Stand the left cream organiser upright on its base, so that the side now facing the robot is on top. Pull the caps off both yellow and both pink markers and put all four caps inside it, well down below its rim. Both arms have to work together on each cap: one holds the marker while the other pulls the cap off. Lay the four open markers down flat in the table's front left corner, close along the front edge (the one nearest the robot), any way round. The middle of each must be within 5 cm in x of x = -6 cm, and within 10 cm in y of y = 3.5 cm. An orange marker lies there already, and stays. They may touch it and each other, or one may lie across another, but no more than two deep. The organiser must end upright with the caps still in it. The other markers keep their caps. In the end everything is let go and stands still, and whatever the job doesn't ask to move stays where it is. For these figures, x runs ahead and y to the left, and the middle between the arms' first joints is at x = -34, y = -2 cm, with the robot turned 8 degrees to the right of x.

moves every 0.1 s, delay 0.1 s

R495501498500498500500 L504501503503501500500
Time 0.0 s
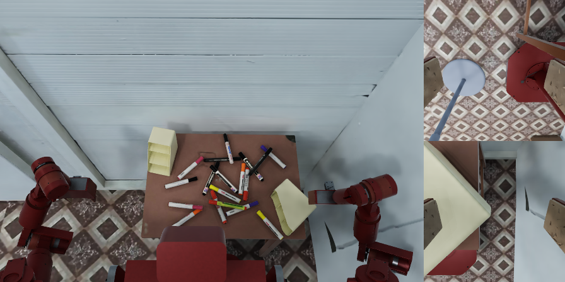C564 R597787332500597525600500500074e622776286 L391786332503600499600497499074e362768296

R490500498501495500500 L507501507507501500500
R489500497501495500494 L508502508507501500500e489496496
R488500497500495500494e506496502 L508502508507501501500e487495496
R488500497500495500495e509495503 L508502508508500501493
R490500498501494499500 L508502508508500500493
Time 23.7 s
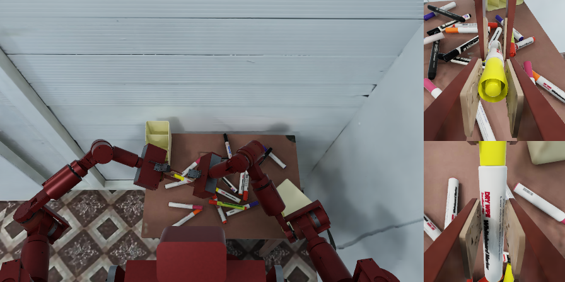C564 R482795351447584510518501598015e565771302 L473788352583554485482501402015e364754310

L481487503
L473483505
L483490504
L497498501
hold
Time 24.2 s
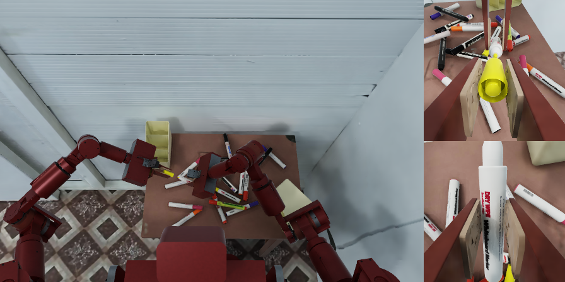C564 R482795351447584510519501598015e565771302 L465783354583554485482500402015e360751310

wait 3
R501502495500498499490 L496501504501499506490
R502504490499497496490 L493503508502498511490
R502504488499498495490 L492503510503498512490
R501504488499498495490 L492503510503498512490
R501504488499498495490 L493503511503498512490
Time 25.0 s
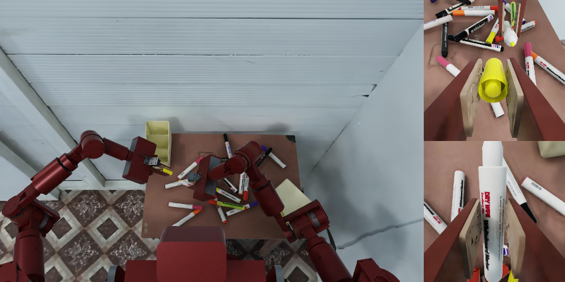C564 R483796346451587507516501599015e564771302 L462785357573568489485501401015e361746314

R501504488499498496490 L493503511503498511490
R501504488500498495490 L492503510503498512490
R501504488500498495490 L492503510503498512490
R501504488499498495490 L493503510503498512490
R501504488499498495490 L493503510503498512490
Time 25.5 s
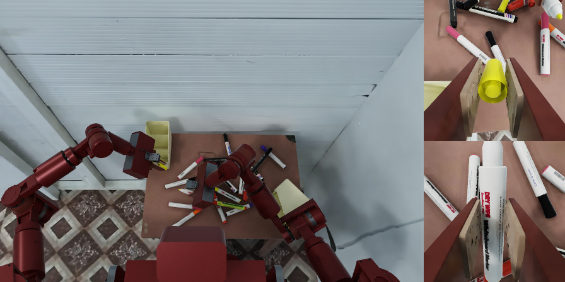C564 R484799340459591504512501599015e562770301 L457787363556583496489502401015e364738319

R500504488500498495490 L493502510503498512490
R501504489500498496490 L493502510502498511490
R501504488499498496490 L492503510502498512490
R501504488499498495490 L492503510502498512490
R501503488500497495490 L493502510503498512490
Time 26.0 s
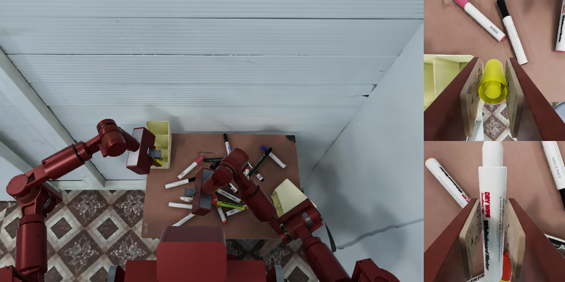C564 R484801334467595501508501600015e559770301 L453789368536593501492504400015e371731324

R501503488500498495490 L493502510503498512490e518493508
R501504488500498495490 L493503510502498512490e520493507
R501504487500498495490 L493503510501498512490
R501504488500498495490 L493502510502499512490
R501504488500498495490 L493502510502499512490
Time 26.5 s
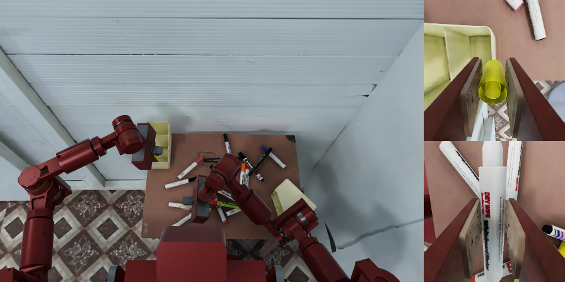C564 R485803327476597500504501600015e556769300 L449791373514599506494507400015e381725328

R501504488499498495490 L493503510502498512490
R501504488499498495490 L493502509502498512490
R501504488500498495490 L493503509501498512490
R501504488500498496490 L494505509501499511490
R501504488500498496490 L496508506501499508490
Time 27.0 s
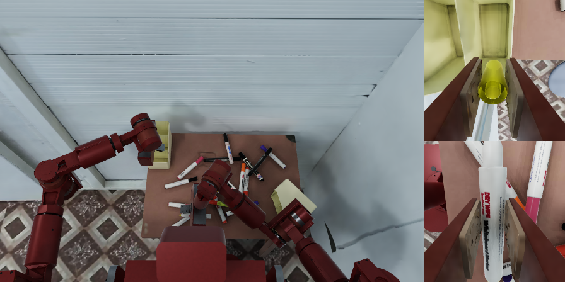C564 R486805321485599499500501600015e553769298 L445793378492599509496508400015e392722330

R501504488500498495490 L497510504501499506490
R501504488500498495490 L498511502500500503490
R501505488500498495490 L499512501
R501507490500498496490 L500512500
R501508491500498496490 L500513500
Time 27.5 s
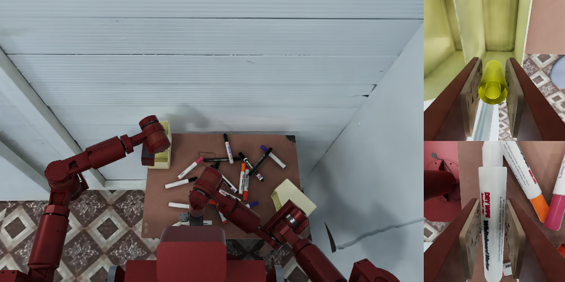C564 R486808315494600499497501600015e550769296 L444798379486599509496509400015e397723330

R501510493500499497490 L500513500
R500511495501499498490 L500512500
R500512497 L499512500
R500513499 L498512501
R500513499 L498512501
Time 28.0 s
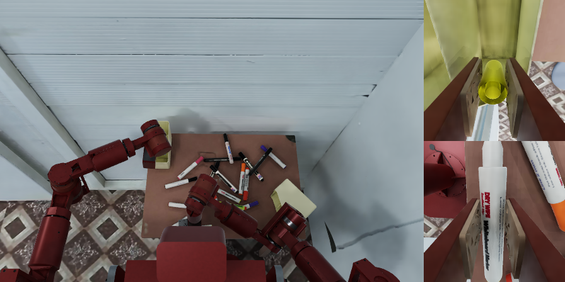C564 R486813313497600499495501600015e550770294 L443805380486599509496509400015e397727330

R500513499 L498512501
R500510500 L497512501
R500508500 L497512501
R500506500 L498510501
R500504500 L498507501
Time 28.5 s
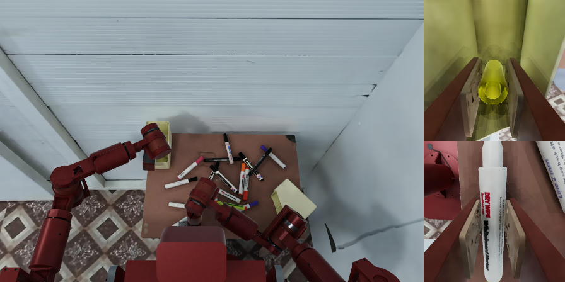C564 R486819312497600499495501600015e551772293 L442811380486599509496509400015e398729329

R500502500500500500514 L499503500501500500514
R500500500500500500506 L500501500500500500505
hold
hold
hold
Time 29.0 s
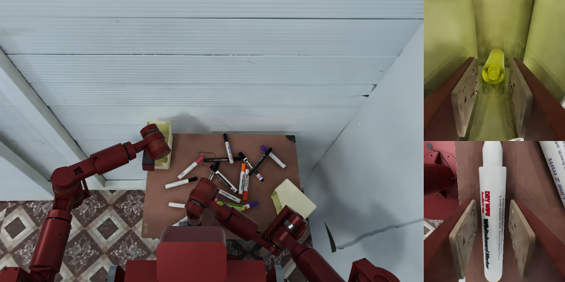C564 R486819312497600499495501600021e551772293 L442812380486599509496509400020e397730329

hold
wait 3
R500487500 L502484498
R500473500 L504468497
R500468500 L505462498e497487503
R500469500 L505463497e499488503
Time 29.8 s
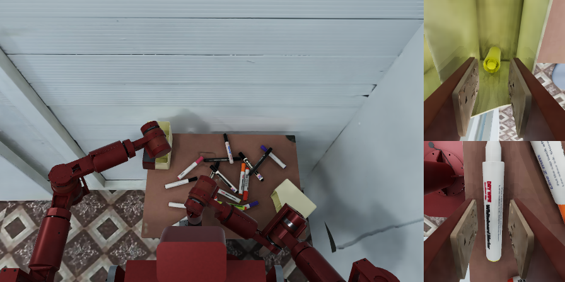C564 R487811312498600499495501600021e550770294 L443801379486599509496508400020e397726330

R499478500 L504474497
R499487500 L502485499
R500494500 L501493500
L501498500
hold
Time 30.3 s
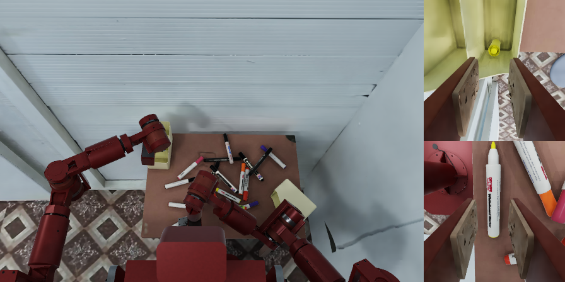C564 R487804313498600499495501600021e548767297 L444794379486599509496509400020e397723330

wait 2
R503499504500500502500 L503501496500492500500
R507498508501500503500 L507502492500485499500
R508498509501501503500 L509502491500484499500
R508498510501501504500 L509502491500483499500
R508498510502500504500 L510502491499483499500
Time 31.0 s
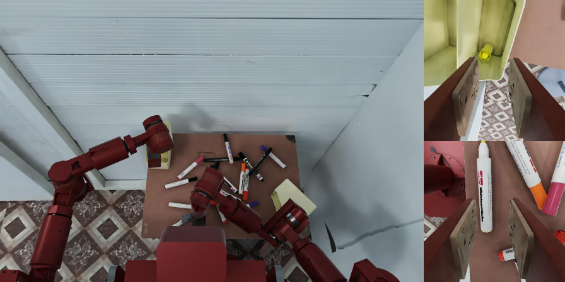C564 R489803316493600501496499600021e552768298 L448794375486599506521509403020e400724330

R509498509502500504500 L509502491499483499500
R509498509501501504500 L509502491500483499500
R508498510501501503500 L509502491500484499500
R508497510502500503500 L509502490500484499500
R508497509502500504500 L509502491500484499500
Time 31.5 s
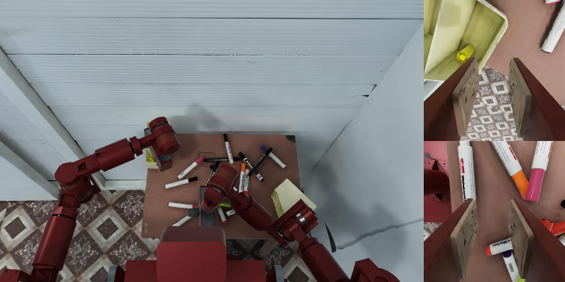C564 R494802321486599504496495600021e559771299 L452795370486599501552508415020e404725330

R508498509501501504500 L509502491499484499500
R509498510501501504500 L509502491499483499500
R508498509501501503500 L509502491500483499500
R508498509501501503500e508506496 L509502491500483499500
R508498510502500504505e509506496 L509502491500484499500
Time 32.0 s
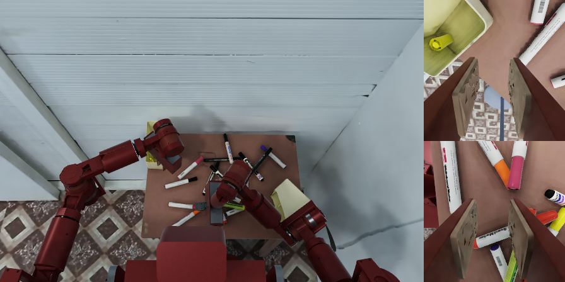C564 R498800326479598507498493600021e565773300 L457796366489599496577506436020e406727329

R509498509502501504505 L509502491500484500500
R509498509501501503500 L509503491501483500500
R508498510501501504500 L510503490501483499500
R508497510502501504500 L509502491500484499500
R508497509502501503500 L509502491500484499500
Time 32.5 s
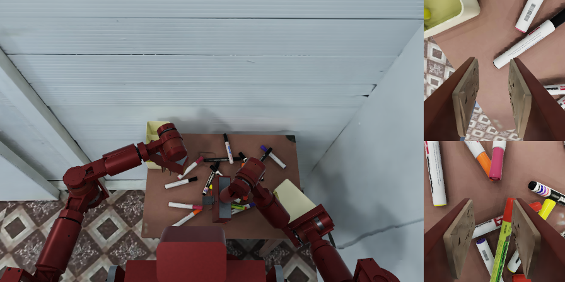C564 R502799331472596510500490599025e571775299 L462797361491599494593506464020e407729328

R508498509501501504500 L509502491501483499500
R508498509501501504500 L509502491501483499500
R509498510502501503500 L509502491500484499500
R508498510502500503500e506505494 L509502491500484499500
R509498509501501504500e506505493 L509502491501483500500
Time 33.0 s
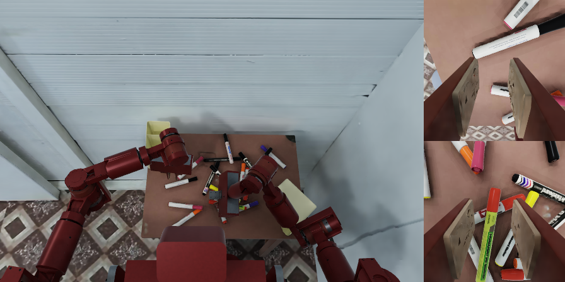C564 R506797336466593513502487599025e576777298 L467798356495600493600505496020e408732327

R508498508501502504500 L509503491501483500500
R508497510502501504500 L509502491501484499504
R508497510501500504500 L509502492501484499500
R509498509501501503505 L508502492501483500500
R508498509502501503505 L509502491501484500500
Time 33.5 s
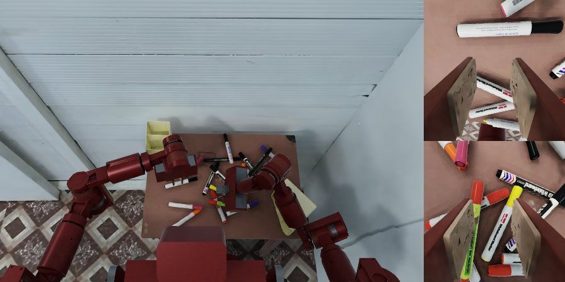C564 R511796341460590516505485599029e581779296 L471799351498600494595504529023e409735326

R508498509502501504500 L509502491501484500500
R509498509501501504500 L509503491501483500500
R509498509501501504500 L509503491501483500500
R508497510501502503500 L509502491500484500500e502500500
R505499506 L509502491500484500500e502499500
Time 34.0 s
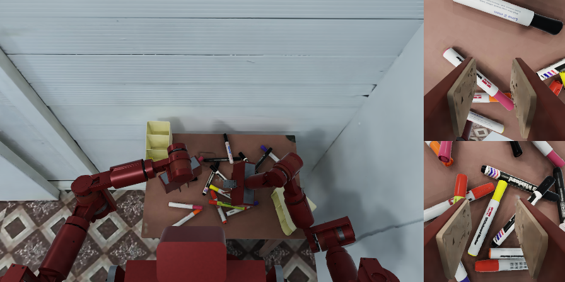C564 R515795346454587520509482598030e586780295 L476801346499600494581504559023e411738325

R503499503501500501500 L509501492501483500500
L509502491501484500500
L509502491501484500500
L505501495501491500500
L505501495501492500500
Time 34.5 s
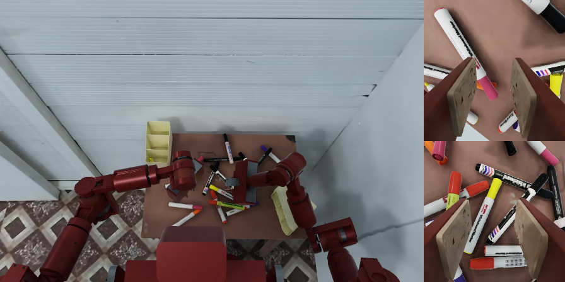C564 R516794347454586520509482598030e587780295 L481801342501600497562502579023e413739324

L506502494501488500500
L506502494500491500500e502497501
L505501495500491500500e502495501
L505500496501490500500
L504501495501491500500
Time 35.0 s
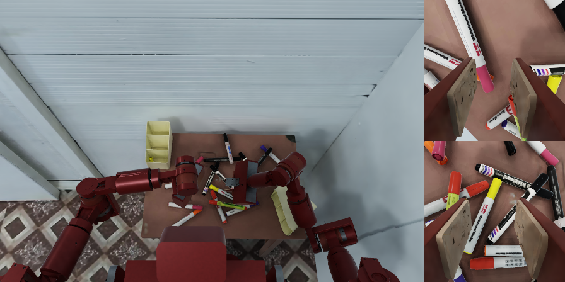C564 R516794347454586520509482598030e587780295 L483802340501600498545501589023e414739324

L503501496500493500500
L504501497500494501500
L504501496500493501500
L504501496500494500500
L503501497501495500500
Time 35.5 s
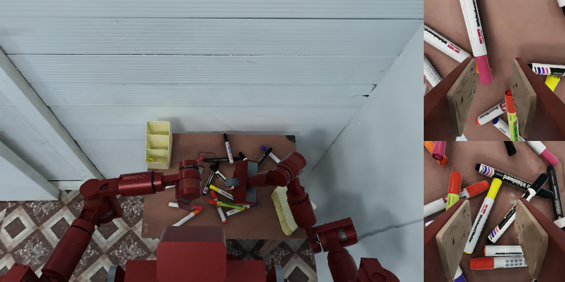C564 R516794347454586520509482598030e587780295 L485803338501600498533501595023e416740323

L503500497501495500500
L502500498500496500500
L502501498500496500500
L502501498500496500500e505509495
L502500498500497500500e505510494
